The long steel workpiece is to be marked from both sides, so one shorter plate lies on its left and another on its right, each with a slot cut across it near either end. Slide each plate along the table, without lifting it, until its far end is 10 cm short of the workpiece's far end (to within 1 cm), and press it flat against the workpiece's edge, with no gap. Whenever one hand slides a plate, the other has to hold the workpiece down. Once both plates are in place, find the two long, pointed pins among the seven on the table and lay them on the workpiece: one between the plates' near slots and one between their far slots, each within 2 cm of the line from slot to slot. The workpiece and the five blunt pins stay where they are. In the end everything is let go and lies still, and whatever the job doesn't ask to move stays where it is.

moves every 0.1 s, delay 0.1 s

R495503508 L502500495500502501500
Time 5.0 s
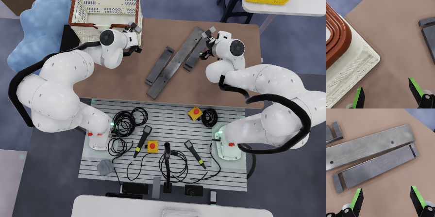C576 R569764408482584551579481559087e613654284 L459766415520588543583508445088e407654296

R489506516499499499500 L505501490499504501500
R478513533496498498500 L509502480497510504500
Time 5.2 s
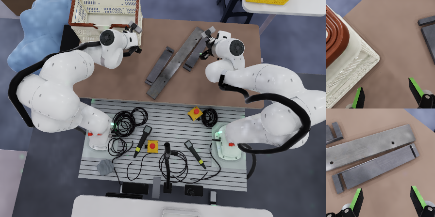C576 R567765410482585550578481560087e611654288 L460767414520589542581509443088e407654296

R473518543494497497500 L511502475496516506500
R468526550492496496500 L514503468494522508500
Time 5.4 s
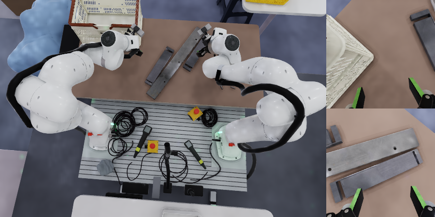C576 R562769418483587546576483562087e608655299 L462768408520591537574511433088e405655294

R468532551491496495500 L516504464493525509500
R473535542490495494500 L518507459492528510500
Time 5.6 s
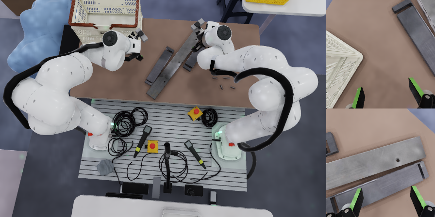C576 R556776428484591539574484566087e604659313 L465769401520594529559513420088e402655292

R479535533490494493500 L519508459493529510500
R489527518489494493500 L518514459493529511500
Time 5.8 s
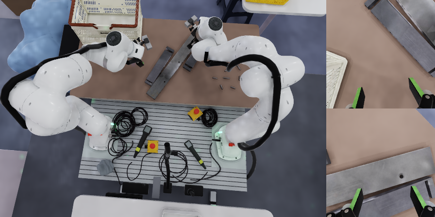C576 R552784435487594532570486570087e600665324 L469771392517596520539512409088e401655291

R494519510488494494500 L517516461493529511500
R498510505488494494500 L515521467493528511500
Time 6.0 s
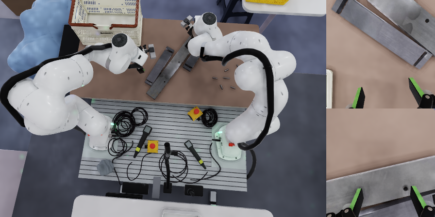C576 R551789437490597523566489574087e598668330 L472775383513598512517510402088e401655292

R498507503489494494500 L514524474493526510500
R498506502490495494500 L509525484494522509500
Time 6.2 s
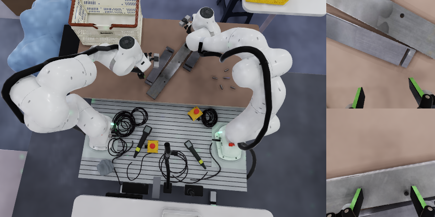C576 R550791437493599514563493578087e597671333 L475780377507600506496506400088e403655295

R499505502491495494500 L505521491495520508500
R500506501492495495500 L501515497497512505500
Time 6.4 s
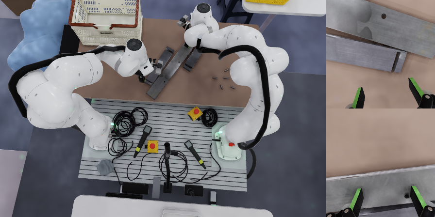C576 R550791437497600507560496580088e596673336 L476784374501600502481502402088e407654299

R501507501493496496500 L501513499498506502500
R501508501495498497500 L501507500
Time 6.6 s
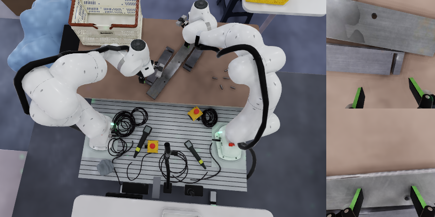C576 R550792437499600502557499582088e595675338 L476787374499600500477500403088e410654302

R501509501497499498500 L501502501
R501509501
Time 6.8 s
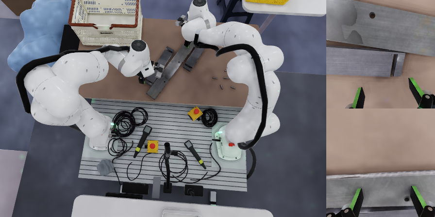C576 R550792437501600500556500583088e595676339 L476788374499600500476500403088e410654303

R501509501
R501509501
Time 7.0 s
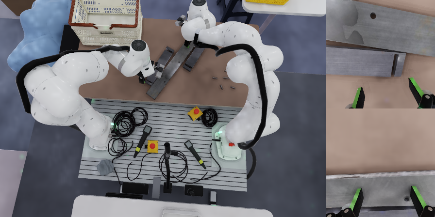C576 R550792437501600500556500583088e595677339 L476788374499600500476500403088e410654303

R501509501
R501509501
R501509501
R501509501
R501509501
R501509501 L501507498
R501509501 L503513496
R501509501 L504517498
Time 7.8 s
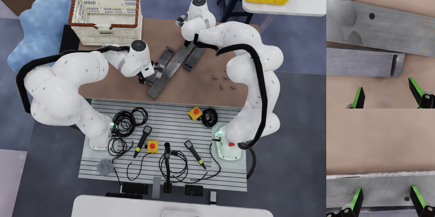C576 R550792437501600500556500583088e595677339 L476790373499600500476499403088e411655303

R501509501 L504516502
R501509501 L505510505
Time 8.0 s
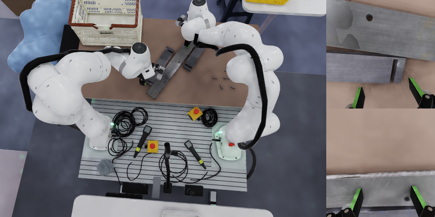C576 R550792437501600500556500583088e595677339 L477793373499600500476500403088e413655305

R501509501 L508506507
R501509501 L510502509
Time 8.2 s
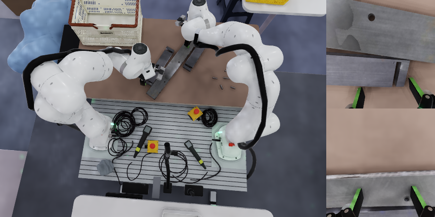C576 R550792437501600500556500583088e595677339 L478794374499600500476500403088e415655307

R501509501 L510501510
R501509501 L511501515501501500500
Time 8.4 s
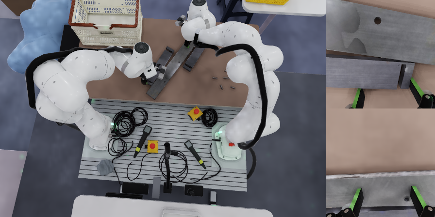C576 R550792437501600500556500583088e595677339 L480794375499600500476499403088e417655308

R501509501 L515501521501502500500
R501509501 L517501524501503500500
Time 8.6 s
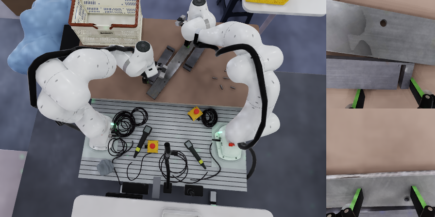C576 R550792437501600500556500583088e595677339 L482794379499600500474500403088e419656310

R501509501 L517501525
R501509501 L516501524500503500500
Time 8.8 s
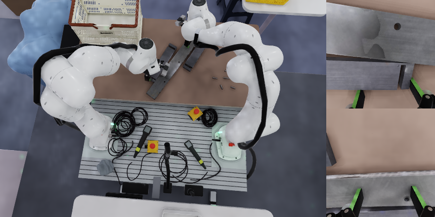C576 R550792437501600500556500583088e595677339 L486794383499600501473500404088e422657313

R501509501 L516501524500503500500
R501509501 L516500524500503500500
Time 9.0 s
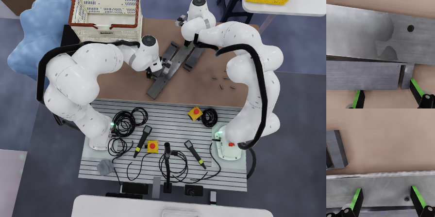C576 R550792437501600500556500583088e595677339 L489794387499600500470500405088e425658316

R501509501 L516500524
R501509501 L516501523500502500500
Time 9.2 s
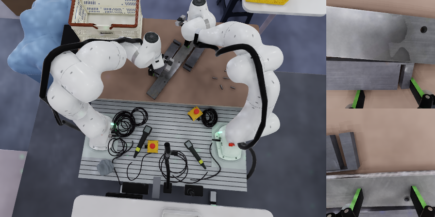C576 R550792437501600500556500583088e595677339 L492794391499600500469500405088e428660319

R501509501 L517501524500503500500
R501509501 L516501523
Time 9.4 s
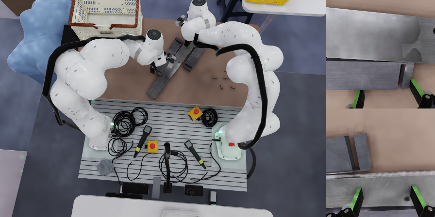C576 R550792437501600500556500583088e595677339 L495794396499600500467500406088e430661322

R501509501 L516501522
R501509501 L513501516
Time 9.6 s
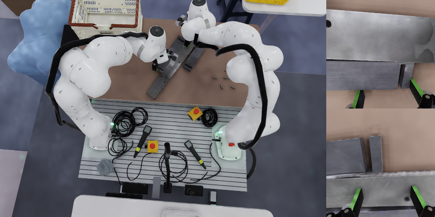C576 R550792437501600500556500583088e595677339 L497794400498600500466500406088e433663324

R501509501 L511502511
R501509501 L509502505
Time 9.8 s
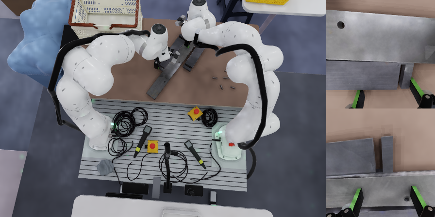C576 R550792437501600500556500583088e595677339 L499794402498600500466500406088e434664326

R501509501 L509501504
R501509501 L509501503
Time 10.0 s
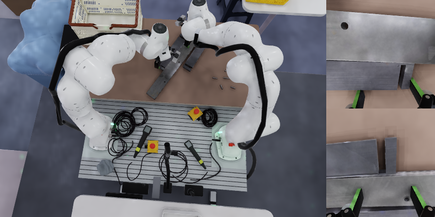C576 R550792437501600500556500583088e595677339 L500794402498600500466499406088e435664326

R501509501 L510501502
R501509501 L511501501
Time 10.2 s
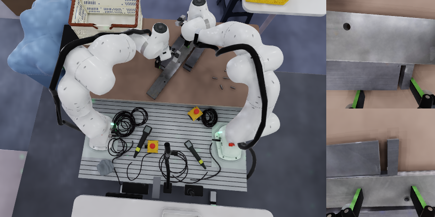C576 R550792437501600500556500583088e595677339 L500794403498600500466499406088e435664327

R501509501 L511501501
R501509501 L511501501
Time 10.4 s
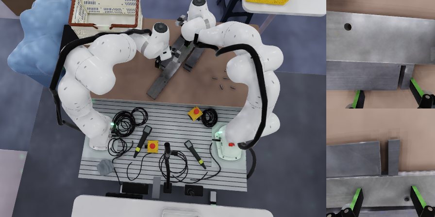C576 R550792437501600500556500583088e595677339 L500794403498600500467499406088e435665327

R501509501 L511501500
R501509501 L510501499
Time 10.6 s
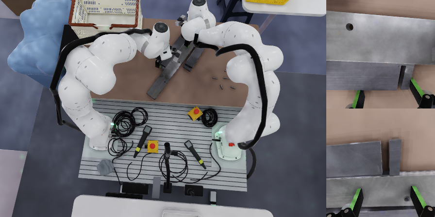C576 R550792437501600500556500583088e595677339 L501794403498600500467499406088e435665327

R501509501 L510501499
R501509501 L510501499
R501509501 L510501499
R501509501 L510501499
R501509501 L510501499
R501504501 L502499500
R501499501 L494497501
R505488501500499500500 L490479500501502498500
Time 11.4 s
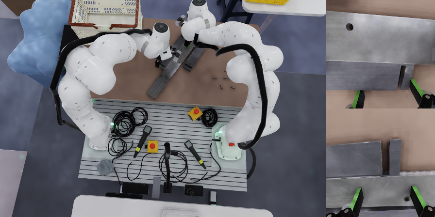C576 R550792437501600500556500583087e595677339 L500794403498600500466500406088e434664326

R509478502500497500500 L487462499500503499500
R521470502500494500500 L515464481500505500500
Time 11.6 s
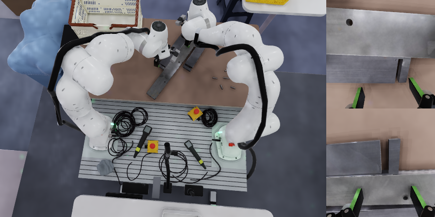C576 R552788438501600500555500584087e596675338 L498786403500600501464501407088e431662323

R531471502500492501500 L543479466499506501500
R543483503500490501500 L553507463500508501500
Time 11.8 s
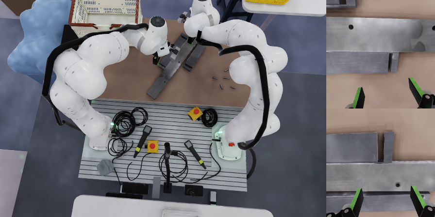C576 R558782439501600500550500587087e598672335 L505781396500600500460500409088e430661320

R548491504500489501500 L539519475500508501500
R546501503500489500500 L516524492501508500500
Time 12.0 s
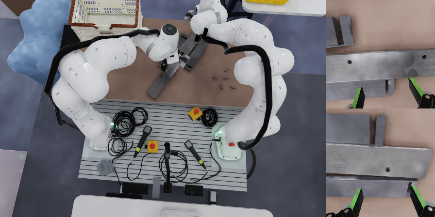C576 R568780439501600500542500591087e602670333 L514784389499600500454499411088e434662320

R544506505500489500500 L510522496501508500500
R532512503500490500500 L504515499501507500500
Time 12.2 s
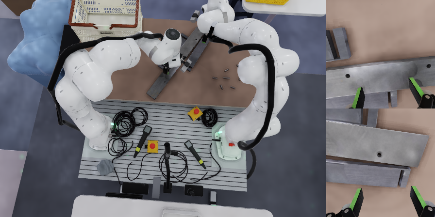C576 R577781439501600499535500594087e605670333 L516788388499600500449500414088e436663322

R523516503500491500500 L502511500500507500500
R509516501501494500500 L501508501500504500500
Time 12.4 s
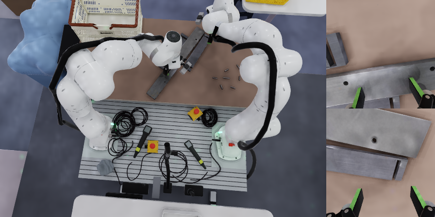C576 R582784440500600499528501596087e606670334 L516790387499600500444500417088e437664322

R504514501 L501507501
R501506501 L501506501
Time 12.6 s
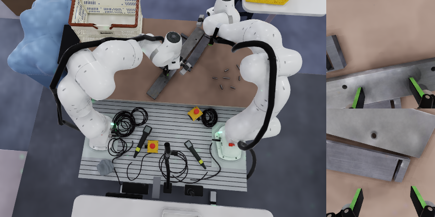C576 R583787439500600500526500596087e606671334 L516792387499600500443500418088e437664323

R501501501 L501506501
R501499501 L501506501
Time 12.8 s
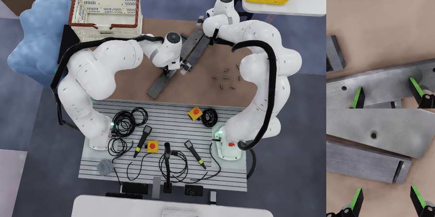C576 R583788439500600500526500596087e606671335 L516792387499600500443500418088e438664323

L501507501
L501507501
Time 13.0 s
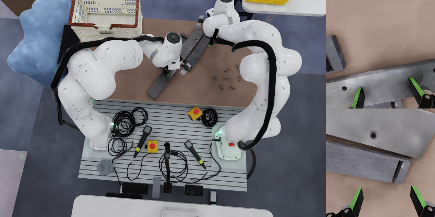C576 R583788440501600500526500596087e606671335 L517792387499600500443500418088e438664323

L500507501
L500507500
L500507500
L500507500
L500507500
L500507500
L500507500
R498506501 L500507500
R497511501 L500507500
R496516501 L500507500
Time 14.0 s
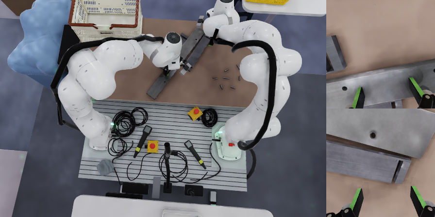C576 R583789440500600500526500596087e606671335 L517792387499600500443500418088e438664323

R497515500 L500507500
R495509498 L500507500
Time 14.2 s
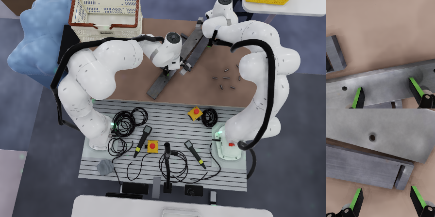C576 R583793440500600500526500596087e606672337 L517792387499600500443500418088e438664323

R492505496 L500507500
R490502493 L500507500
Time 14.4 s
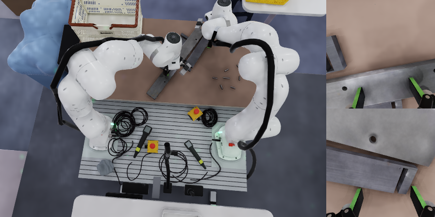C576 R581794439500600500526500596087e606672337 L517792387499600500443500418088e438664323

R491501491 L500507500
R488500485499502500500 L500507500
